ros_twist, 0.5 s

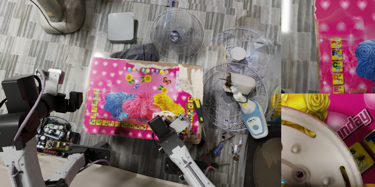R 183 -149 360, 23 -22 -95, -60 -80 4, 47. L 272 276 609, 44 -3 -90, -3 -100 2, 94. Camera 224 -20 1219, 12 4 -99, 12 -99 -3

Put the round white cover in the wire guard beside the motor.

right_twist: {linear: {x: 0.070, y: -0.119, z: 0.043}, angular: {x: 0.04, y: 0.02, z: -0.32}}
right_gripper: {position: 0.002}
left_twist: {linear: {x: 0.000, y: 0.000, z: 0.000}, angular: {x: 0.00, y: 0.00, z: 0.00}}
left_gripper: {position: 0.094}
